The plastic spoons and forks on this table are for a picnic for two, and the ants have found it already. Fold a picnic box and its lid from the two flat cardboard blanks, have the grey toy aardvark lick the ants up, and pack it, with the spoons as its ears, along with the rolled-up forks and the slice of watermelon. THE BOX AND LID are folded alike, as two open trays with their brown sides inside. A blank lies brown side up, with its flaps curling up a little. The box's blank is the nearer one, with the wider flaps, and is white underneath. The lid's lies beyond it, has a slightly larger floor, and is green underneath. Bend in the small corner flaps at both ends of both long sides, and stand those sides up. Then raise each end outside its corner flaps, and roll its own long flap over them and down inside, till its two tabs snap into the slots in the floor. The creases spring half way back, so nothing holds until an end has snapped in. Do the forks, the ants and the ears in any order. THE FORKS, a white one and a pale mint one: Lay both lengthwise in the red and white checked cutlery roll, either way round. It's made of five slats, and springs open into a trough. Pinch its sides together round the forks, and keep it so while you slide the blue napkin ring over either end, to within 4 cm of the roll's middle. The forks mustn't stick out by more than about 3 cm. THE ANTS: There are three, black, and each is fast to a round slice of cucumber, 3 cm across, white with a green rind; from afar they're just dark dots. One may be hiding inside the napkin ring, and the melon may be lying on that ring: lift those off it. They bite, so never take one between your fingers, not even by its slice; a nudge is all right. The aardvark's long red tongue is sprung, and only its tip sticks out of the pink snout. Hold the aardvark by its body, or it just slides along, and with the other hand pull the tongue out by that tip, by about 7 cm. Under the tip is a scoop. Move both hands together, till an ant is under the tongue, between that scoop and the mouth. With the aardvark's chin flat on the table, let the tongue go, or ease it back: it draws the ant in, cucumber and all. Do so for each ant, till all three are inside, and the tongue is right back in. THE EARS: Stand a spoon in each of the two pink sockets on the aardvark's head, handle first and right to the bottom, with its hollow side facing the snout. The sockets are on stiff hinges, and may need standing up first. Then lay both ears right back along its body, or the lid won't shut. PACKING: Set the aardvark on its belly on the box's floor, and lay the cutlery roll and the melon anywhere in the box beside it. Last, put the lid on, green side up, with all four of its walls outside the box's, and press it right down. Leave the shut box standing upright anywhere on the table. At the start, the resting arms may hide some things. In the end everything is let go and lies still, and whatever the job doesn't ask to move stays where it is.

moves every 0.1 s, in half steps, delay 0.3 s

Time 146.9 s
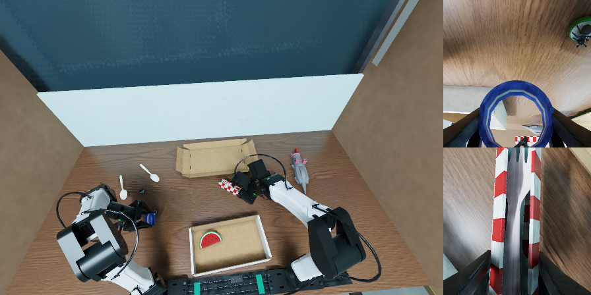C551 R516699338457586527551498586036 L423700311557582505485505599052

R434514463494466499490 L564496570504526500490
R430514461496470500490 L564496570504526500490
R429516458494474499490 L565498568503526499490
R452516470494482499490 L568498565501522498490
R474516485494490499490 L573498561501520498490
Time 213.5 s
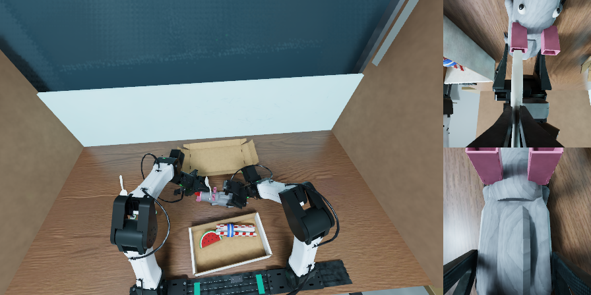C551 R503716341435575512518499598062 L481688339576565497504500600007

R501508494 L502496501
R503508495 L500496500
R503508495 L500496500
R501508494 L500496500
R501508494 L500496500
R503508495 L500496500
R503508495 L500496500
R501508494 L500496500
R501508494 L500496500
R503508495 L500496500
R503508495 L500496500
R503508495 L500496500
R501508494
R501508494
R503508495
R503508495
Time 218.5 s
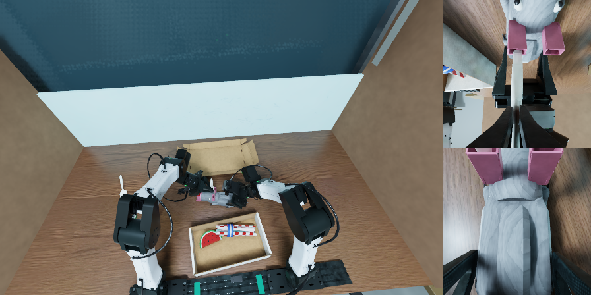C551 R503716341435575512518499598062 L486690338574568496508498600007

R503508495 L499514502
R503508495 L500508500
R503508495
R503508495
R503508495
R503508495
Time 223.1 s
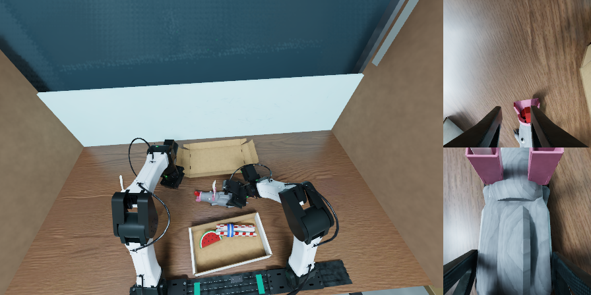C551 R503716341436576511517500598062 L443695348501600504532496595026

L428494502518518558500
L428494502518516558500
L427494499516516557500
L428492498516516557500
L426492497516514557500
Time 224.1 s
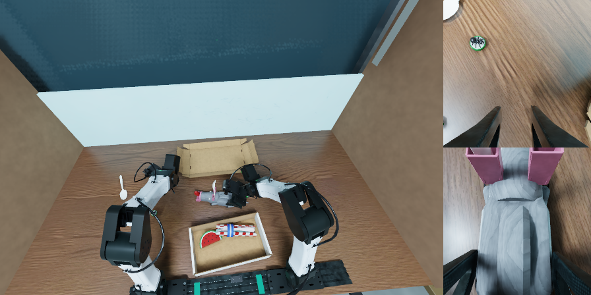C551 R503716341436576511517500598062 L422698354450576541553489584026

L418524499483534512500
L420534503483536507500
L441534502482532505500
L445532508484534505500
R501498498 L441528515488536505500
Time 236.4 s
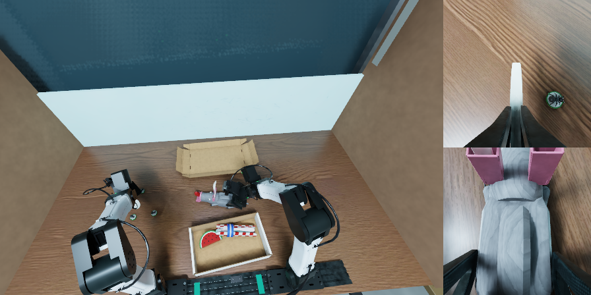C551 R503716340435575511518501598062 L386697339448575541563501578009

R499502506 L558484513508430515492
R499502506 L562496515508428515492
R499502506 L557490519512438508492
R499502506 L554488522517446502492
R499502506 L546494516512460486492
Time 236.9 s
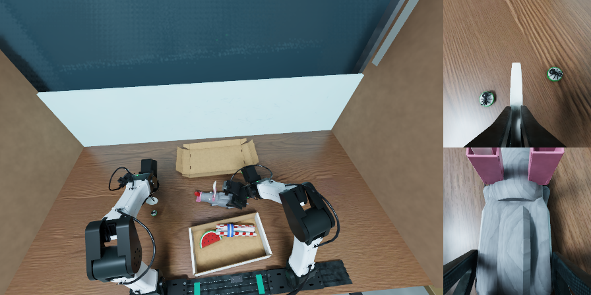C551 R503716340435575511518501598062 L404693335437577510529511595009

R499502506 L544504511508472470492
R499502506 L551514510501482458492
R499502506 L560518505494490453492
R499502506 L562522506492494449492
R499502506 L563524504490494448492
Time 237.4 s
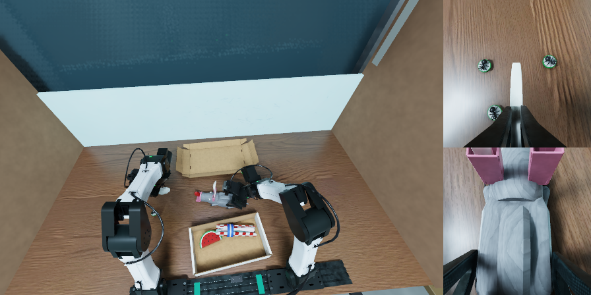C551 R503716340435575511518501598062 L414689338445584502507503600009

R499502506 L563524504491496446492
R499502506 L565522503491496446492
R499502506 L566522502489498445492
R499502506 L568520502487498445492
R499502506 L568520502487500445492
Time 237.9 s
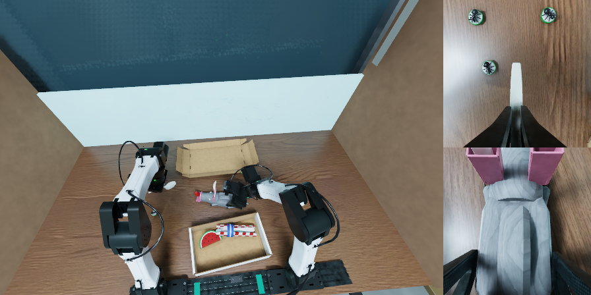C551 R503716340435575511518501598062 L424688340472596500504501600009

R499502506 L570518503488500443492
R499502506 L569516505490502444492
R499502506 L570512508490502444492
R499502506 L569512510488502443492
R499502506 L570510512489500441492
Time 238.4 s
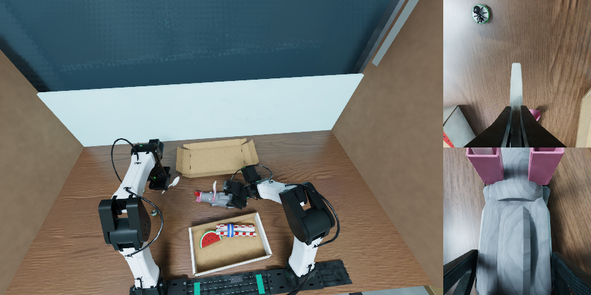C551 R503716340435575511518501598062 L435689341506600497502502600009

R499502506 L570510512489500441492
R499502506 L571506510489500441492
R499502506 L571504510491500442492
R499502506 L570504512491500442492
R499502506 L572502513489500441492
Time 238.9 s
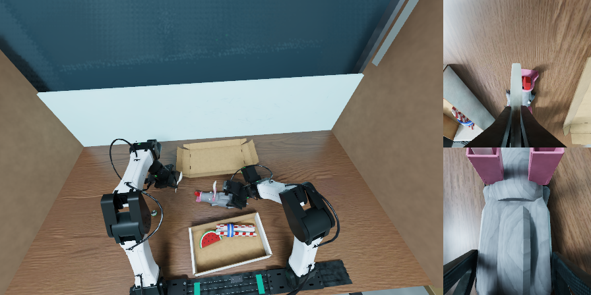C551 R503716340435575511518501598062 L446688343540592495503504600009

R499502506 L575500515490502439492
R499502506 L583500526493502447492
R499502506 L590498535494500457492
R499502506 L577498529495500469492
R499502506 L576502513492500480492
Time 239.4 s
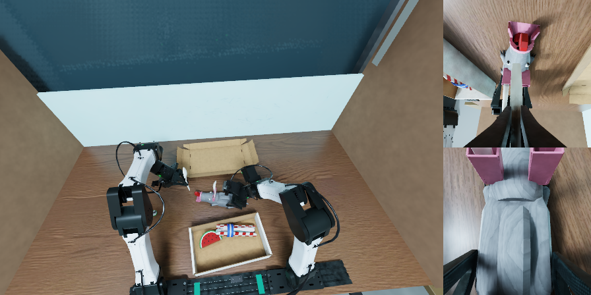C551 R503716340435575511518501598062 L457688346568573493504506600009

R499502506 L567508500488498488492
R499502506 L562512493486498493492
R499502506 L555512483483498494492
R499502506 L546512480482498496492
R499502506 L539506479486498497492
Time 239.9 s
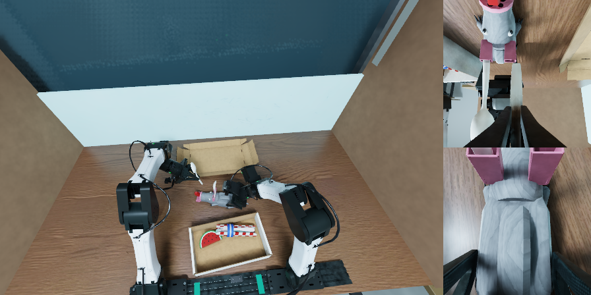C551 R503716340435575511518501598062 L470686352578563495506501600009

R499502506 L534504481487498498492
R499502506 L529502478487498498492
R499502506 L521504479487498498492
R499502506 L516506481487500498492
R499502506 L513498487492500498492
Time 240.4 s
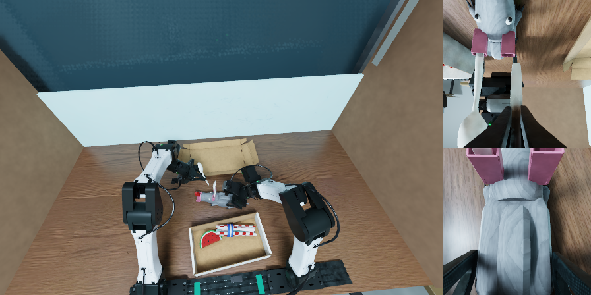C551 R503716340435575511518501598062 L477687352578562494506503600009

R499502506 L513490491495500497492
R499502506 L512490493
R499502506 L512490493
R499502506 L514490494
R499502506 L514490494
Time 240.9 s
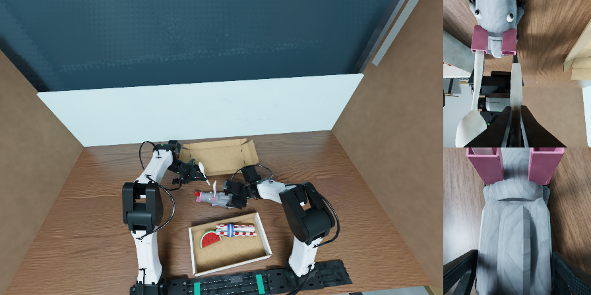C551 R503716340435575511518501598062 L478687352578562494505504600009

R499502506 L512490493
R499502506 L514490494
R499502506 L512490493
R499502506 L512490493
R499502506 L514490494
R499502506 L514490494
R499502506 L512490493
R499502506 L514490494
R499502506 L514490494
R499502506 L512490493
R499502506 L512490493
R499502506 L514490494
R499502506 L514490494
R499502506 L512490493
R499502506 L512490493
R499502506 L514490494
R499502506 L514490494
R499502506 L512490493
R499502506 L512490493
R499502506 L514490494
R499502506 L512490493
R499502506 L521496490499506502492
R499502506 L527502486499508506492
R499502506 L530506484500510509492
R499502506 L522504487500508509492
R499502506 L517506488500506509492
R499502506 L514506489501506512492
R499502506 L517508488501508512492
R499502506 L520508487503508513492
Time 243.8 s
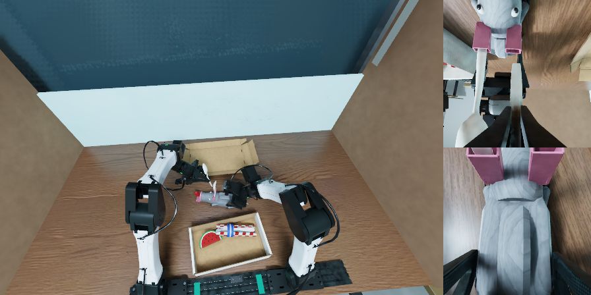C551 R503716340435575511518501598062 L481687350577563491508504600009

R499502506 L517506488502508510492
R499502506 L513504491500504509492
R499502506 L508502493499502506492
R499502506 L505500494
R499502506 L507498495
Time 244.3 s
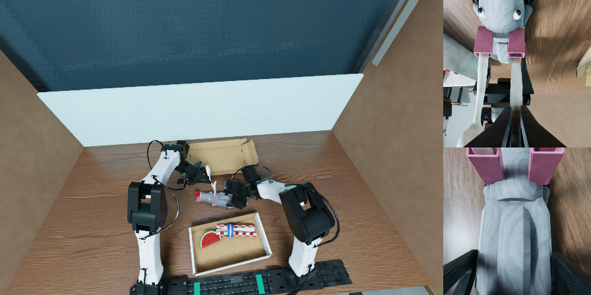C551 R503716340435575511518501598062 L483689349573567489512504599009

R499502506 L507498495
R499502506 L507498495
R499502506 L507498495
R499502506 L507498495
R499502506 L507498495
R499502506 L507496495
R499502506 L504496497
R499502506
R499502506
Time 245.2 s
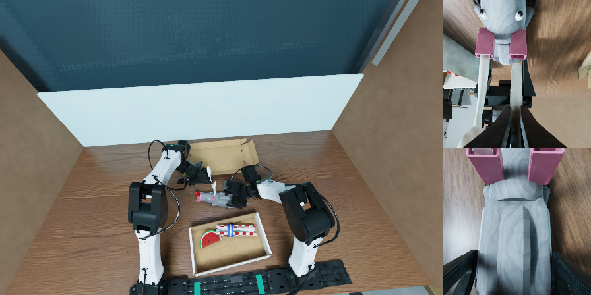C551 R503716340435575511518501598062 L484689348572569488513504599009

R499502506
R499502506 L497500501501500503492
R499502506 L494502504
R499502506 L491504505503500504492
R499502506 L490506506503500504492
R499502506 L492506503
R499502506 L495504502
R499502506 L496504503
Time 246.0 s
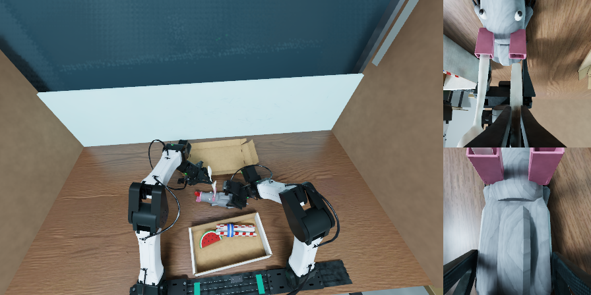C551 R503716340435575511518501598062 L484689348571570488513503599009

R499502506 L497502501
R499502506 L497502501
R499502506 L497504501
R499502506 L497504501
R499502506 L497504501
R499502506 L497504501
R499502506 L497504501
R499502506 L497504501
R499502506 L497504501
R499502506 L497504501
R499502506 L497502501
R499502506
R499502506
R499502506
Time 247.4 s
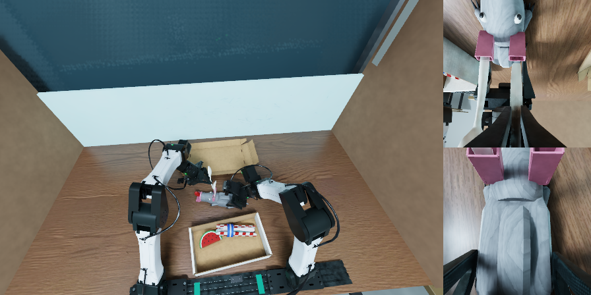C551 R503716340435575511518501598062 L483690349570571489513503599009

R499502506
R499502506
R499502506
R499502506
R499502506
R499502506
R499502506
R499502506
R499502506 L500506500500500504492
R499502506 L500510500501500507492
R499502506 L498508499501500507492
R499502506 L501506498
R499502506 L512508495502504505492
R499502506 L521508493504508506492
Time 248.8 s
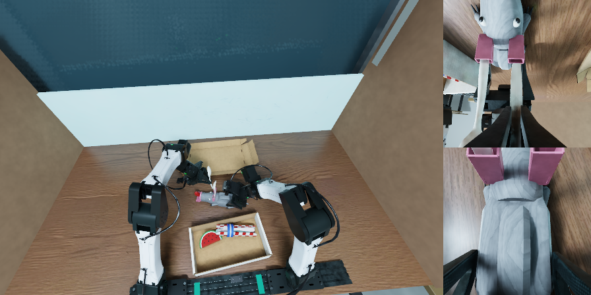C551 R503716340435575511518501598062 L482690349568572489513502599009

R499502506 L525510490504508506492
R499502506 L530510488505510507492
R499502506 L522508491502508505492
R499502506 L513506491500504504492
R499502506 L508504493
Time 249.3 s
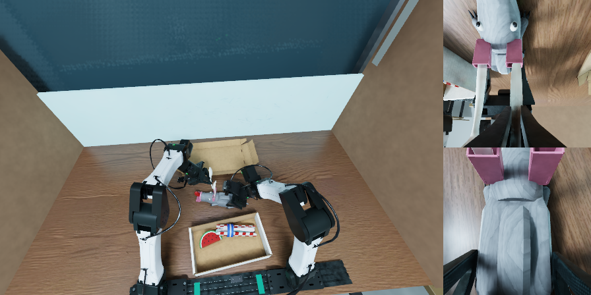C551 R503716340435575511518501598062 L484691349566575490516500599009

R499502506 L508510493
R499502506 L510514494496502503492
R499502506 L508518493495502502492
R499502506 L509522491493502501492
R499502506 L509528491490502502492
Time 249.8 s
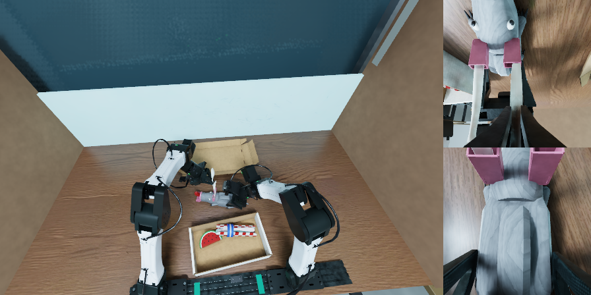C551 R503716340435575511518501598062 L485692349564576490517499598009

R499502506 L509532491490502502492
R499502506 L511530492490502502492
R499502506 L509530491490502502492
R499502506 L509530491490502502492
R499502506 L507530490492502503492
R499502506 L509530491492502503492
R499502506 L507530490490502502492
R499502506 L507530490490502502492
R499502506 L509530491490502502492
R499502506 L507530490490502502492
R499502506 L507530490490502502492
R499502506 L507530490491502505492
R499502506 L507530490491502505492
R499502506 L507530490491502505492
R499502506 L507530490492502503492
R499502506 L507530490492502503492
R499502506 L507530490492502503492
R499502506 L507530490491502505492
R499502506 L507530490492502503492
R499502506 L504528491491502505492
R499502506 L500528491493502505492
R499502506 L497528492493500505492
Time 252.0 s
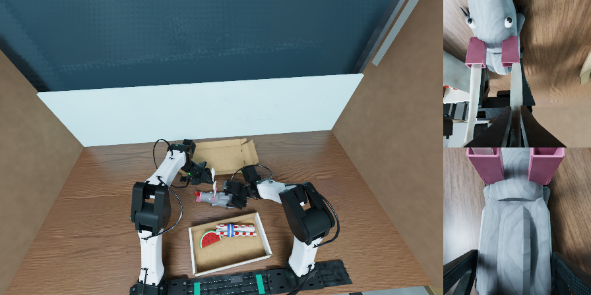C551 R503716340435575511518501598062 L486692349566574489518499598009

R499502506 L495528493494500508492
R499502506 L495528493494500508492
R499502506 L495528493494500508492
R499502506 L495528493494500508492
R499502506 L494512490496500507492
R499502506 L494498490499500506492
R499502506 L491494491496498503492
R499502506 L490490493496496498492
R499502506 L489490495
R499502506 L493490492
R499502506 L493490492
R499502506 L493490492
R499502506 L493490492
R499502506 L492490494
R499502506 L493490492
R499502506 L492490494
R499502506 L492490494
R499502506 L494490495
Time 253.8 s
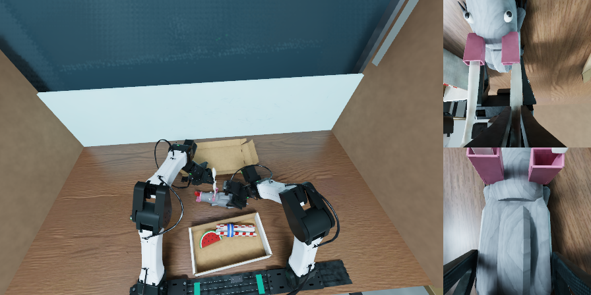C551 R503716340435575511518501598062 L487692349567574488518499598009

R499502506 L494490495
R499502506 L494490495
R499502506 L494490495
R499502506 L494490495
R499502506 L494490495
R499502506 L494490495
R499502506 L495488497
R499502506 L496486498
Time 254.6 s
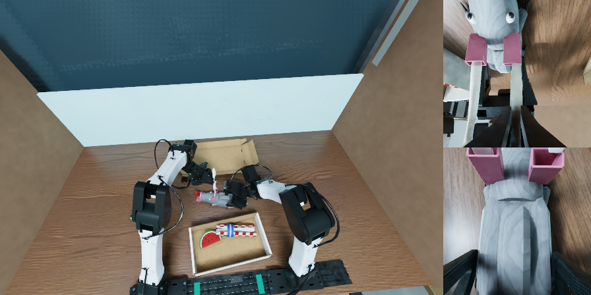C551 R503716340435575511518501598062 L487692349566574488518500598009

R499502506 L499486497
R499502506 L501486498
R499502506 L501486498
R499502506 L500484500
R499502506 L501484498
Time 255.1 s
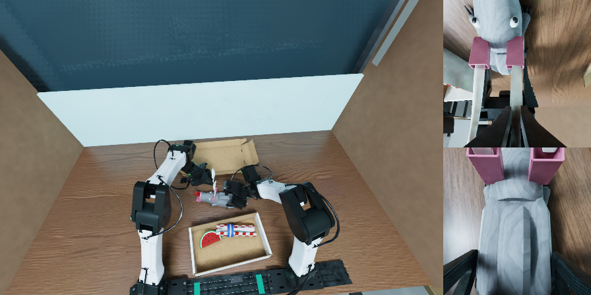C551 R503716340435575511518501598062 L486693348566574487517501598009

R499502506 L503484499
R499502506 L501484498
R499502506 L501498498499500497492
R499502506 L501510498496500498492
R499502506 L500518500494500499492
R499502506 L500526500493500501492
R499502506 L500526500493500501492
R499502506 L499530502493500501492
R499502506 L499532502493500501492
R499502506 L499534502493500501492
R499502506 L499534502492500503492
R499502506 L499534502492500503492
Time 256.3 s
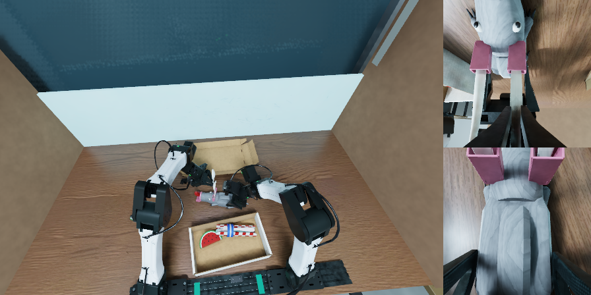C551 R503716340435575511518501598062 L486695348566574486517503598009

R499502506 L498536504494500504492
R499502506 L498532504495500502492
R499502506 L498526504
R499502506 L499522502
R499502506 L499522502
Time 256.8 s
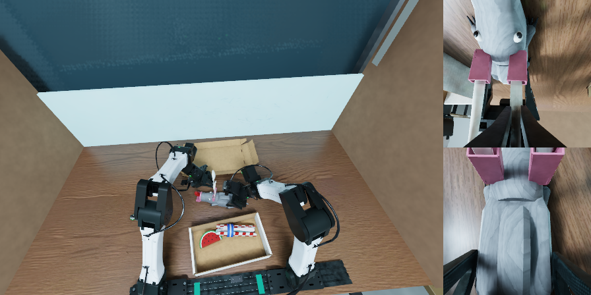C551 R503716340435575511518501598062 L486698348566574484517506598009

R499502506 L499522502
R499502506 L499522502
R499502506 L499522502
R499502506 L499522502
R499502506 L499520502
R499502506 L499520502
R499502506 L499520502
R499502506 L499520502
R499502506 L499520502
R499502506 L499520502
R499502506 L499520502
R501502507 L499520502
R499502506 L499520502
R499502506 L499520502
R499502506 L499518502
R499502506 L499516502
R499502506 L499516502
R499502506 L499514502
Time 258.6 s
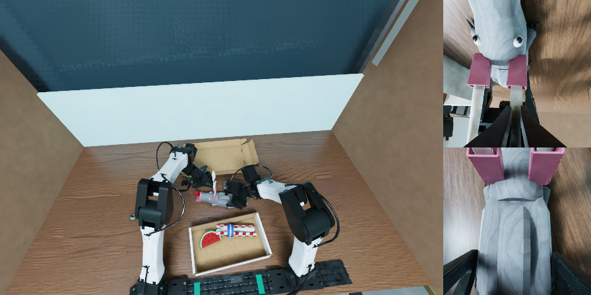C551 R503716340435575511518501598062 L486699348565574484517507598009

R499502506 L499514502
R499502506 L497512501
R499502506 L497512501
R499502506 L497512501
R499502506 L497512501
R499502506 L497512501
R499502506 L498508499
R499502506 L498504499
R499502506 L497504501499500502518
R499502506 L499504502499500502518
R499502506 L499504502499500502514
R499502506
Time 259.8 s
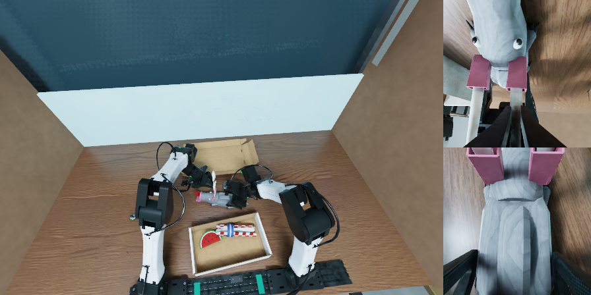C551 R503716340435575511518501598062 L486699348565574483517507598012

R499502506
R499502506
R499502506
R499502506 L504496502
R499502506 L479484510504500497500
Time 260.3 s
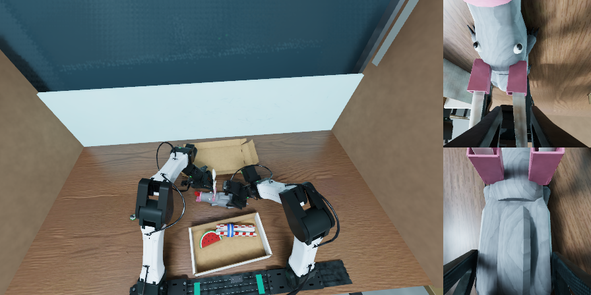C551 R503716340435575511518501598062 L485700348564575483517507598026

R499502506 L454472520506498496500
R501502507 L437468529508500497500
R499502506 L431468531513502497500
R499502506 L456484516517508511512
R499502506 L478494500521512526512
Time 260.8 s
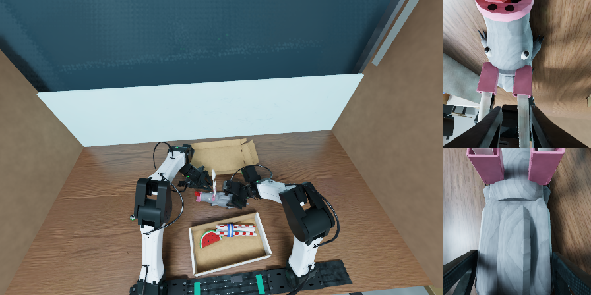C551 R503716340435575511518501598062 L481699348564574482515511598026

R499502506 L487496494519510538506
R499502506 L489492490521510544500
R499502506 L485484490522506546500
R499502506 L477486493521504548500
R499502506 L474488494518502549500
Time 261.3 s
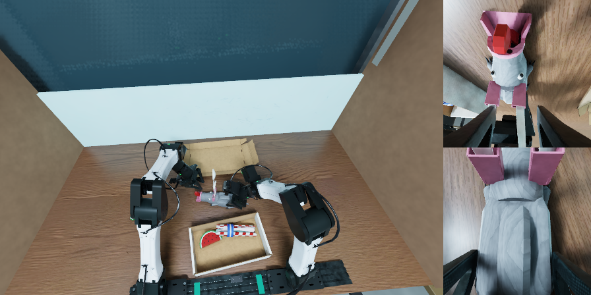C551 R503716340435575511518501598062 L472700350555582484516509598038

R499502506 L474490494520500550500
R499502506 L474490494520500550500
R499502506 L472486493520500550500
R499502506 L470484497520500546500
R499502506 L471486499518500540500
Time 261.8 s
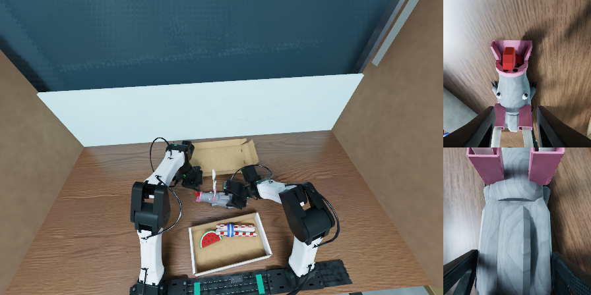C551 R503716340435575511518501598062 L469701348529595489518505598038

R500502504 L471484499517500533500
R499502506 L480482499516500526500
R499502506 L487478500514500516500
R499502506 L495474502513502509500
R499502506 L496478503509500504500
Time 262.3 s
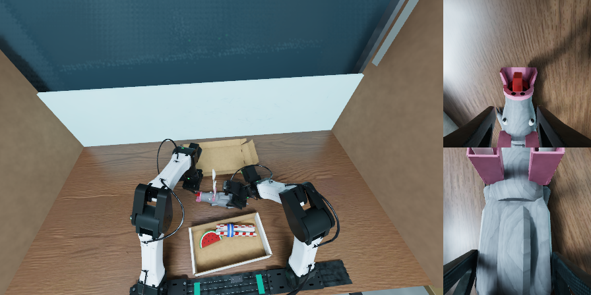C551 R503716340435575511518501598062 L464703346503600495518505598038

R499502506 L497484505507500504500
R499502506 L497486505507500504500
R499502506 L500486504507500504500
R499502506 L500486504507502504500
R499502506 L501486503505502503500
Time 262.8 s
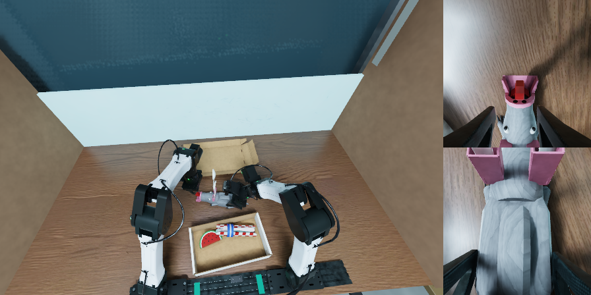C551 R503716340435575511518501598062 L463703346500600496517504598038

R499502506 L501486503505502503500
R499502506 L502486505506502501500
R499502506 L504486506508502502500
R499502506 L504486506508502502500
R499502506 L503486504505502503500
R499502506 L503486504505502503500
R499502506 L502486505506502501500
R499502506 L504486506508502502500
R499502506 L504486506508502502500
R499502506 L503486504505502503500
R499502506 L503486504505502503500
R499502506 L502486505508502502500
R499502506 L503486508508502502500
R499502506 L503486504505502503500
R499502506 L503486504505502503500
R499502506 L502486505508502502500
R499502506 L503486508508502502500
R499502506 L503486504505502503500
R499502506 L503486504505502503500
R499502506 L502486505508502502500
R499502506 L503486508508502502500
R501502507 L503486504505502503500
R500504509 L512512504505502503500
R498506513 L520536505508504502500
R499504511 L516558499
R499504511 L512570490
R500506509 L507552490
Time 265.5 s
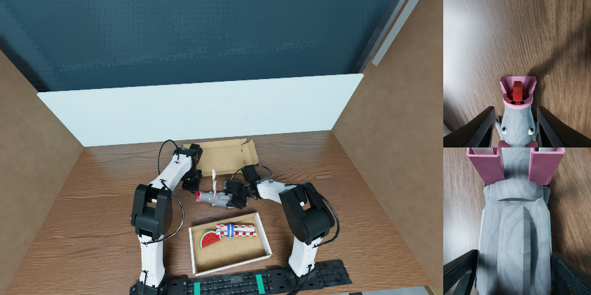C551 R503716340435575511518501598062 L464705348501600499517501599038

R500506509 L503534490
R501506507 L504514496
R501504507 L505506498
R501506507 L504506497
R501506507 L504506497
